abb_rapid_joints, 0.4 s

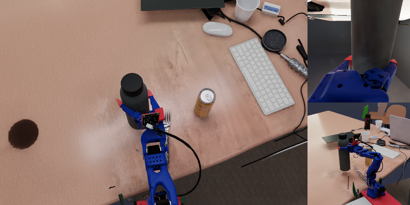R joints -9 -21 38 -11 95, 293 50 215, 98 17 -7, -17 99 -1, 70. Camera 1 2 976, 34 2 -94, 1 -100 -2
MoveAbsJ [-9.4,-21.4,37.8,-11.3,95.2], vmax, fine, tool0;
g_MoveTo 70.4;

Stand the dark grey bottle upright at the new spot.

MoveAbsJ [-15.5,-29.1,50.0,-21.2,94.7], vmax, fine, tool0;
g_MoveTo 30.5;
